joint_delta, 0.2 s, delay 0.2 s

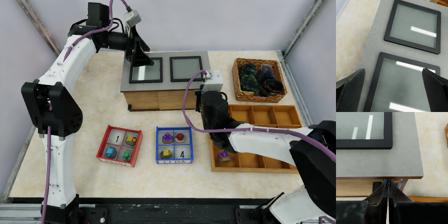R joints 36 96 42 37 33 8, 414 -123 121, 97 2 -26, 2 -100 2, 0. L joints -8 138 135 -42 63 32, 535 79 205, 18 -93 -32, -96 -24 16, 86. Camera -5 -5 709, 50 2 -87, 0 -100 -2

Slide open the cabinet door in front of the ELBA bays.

R606584616430605556500 L501504510492499504501
